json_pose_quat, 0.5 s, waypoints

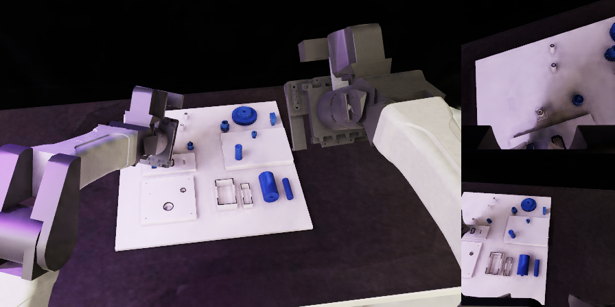R 328 -249 223, 71 1 -70, -1 -100 -2, 73. L 526 19 30, 70 -17 -70, -36 -92 -13, 27. Camera -128 -10 731, 67 -14 -73, -21 -98 -1
{"right": {"position": [0.328, -0.249, 0.223], "rotation": [0.009, -0.923, 0.008, -0.385], "gripper": 0.073}, "left": {"position": [0.526, 0.019, 0.030], "rotation": [0.010, 0.901, -0.194, 0.388], "gripper": 0.027}}

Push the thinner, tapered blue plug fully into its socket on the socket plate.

{"right": {"rotation": [0.009, -0.923, 0.008, -0.384]}, "left": {"position": [0.524, 0.020, 0.050], "rotation": [0.016, 0.899, -0.197, 0.390], "gripper": 0.026}}
